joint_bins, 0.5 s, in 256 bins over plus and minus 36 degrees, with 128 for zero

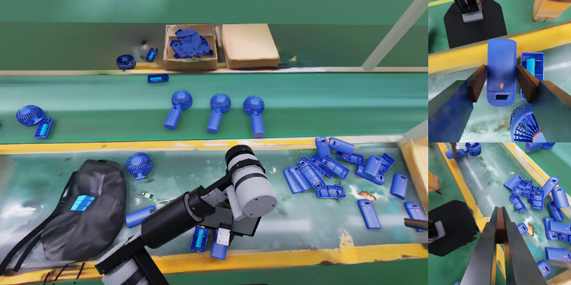R joints 146 -49 -109 -123 87 102 3, 371 -296 195, 32 56 -77, 87 -50 0, 0. L joints -128 -106 145 -88 -54 132 109, 359 130 60, -41 9 -91, 22 98 0, 39. Camera 322 163 659, 50 -3 -87, -3 -100 2

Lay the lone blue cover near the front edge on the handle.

128 128 128 128 128 128 128 0 129 133 125 124 126 129 132 97
